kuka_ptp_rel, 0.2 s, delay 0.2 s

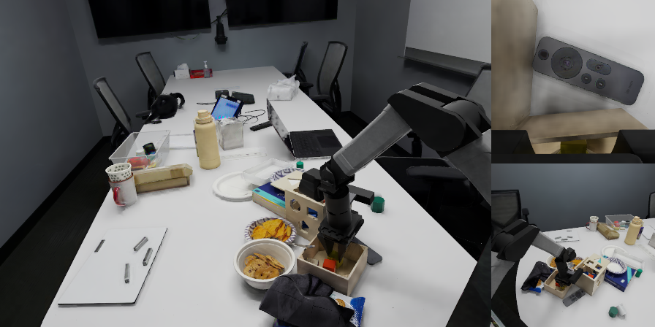R joints -5 136 87 -38 15 83, 419 -36 34, 2 -26 -96, -100 -5 -1, 26. Camera 82 549 618, 67 -61 -42, -70 -71 -8

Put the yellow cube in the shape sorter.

PTP_REL {A1 -0.38, A2 -6.24, A3 1.33, A4 -3.57, A5 -0.66, A6 -7.04}
GRIP(19.1)
